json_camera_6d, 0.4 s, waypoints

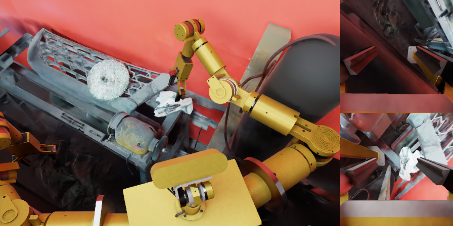R 17 -94 1281, -23 62 75, -28 -78 56, 91. L -532 202 1116, -1 49 87, 96 -23 14, 91. Camera 1255, 0 -51 -86
{"right": {"position": [0.017, -0.094, 1.281], "rotation": [-0.933, 0.080, -0.350, -0.276, -0.784, 0.556], "gripper": 0.091}, "left": {"position": [-0.532, 0.202, 1.116], "rotation": [-0.269, -0.840, 0.470, 0.963, -0.231, 0.139], "gripper": 0.091}}

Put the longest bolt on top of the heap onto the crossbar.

{"right": {"position": [-0.002, -0.096, 1.364], "rotation": [-0.959, 0.037, -0.282, -0.175, -0.859, 0.482], "gripper": 0.091}, "left": {"position": [-0.532, 0.202, 1.116], "rotation": [-0.269, -0.840, 0.470, 0.963, -0.231, 0.139], "gripper": 0.091}}
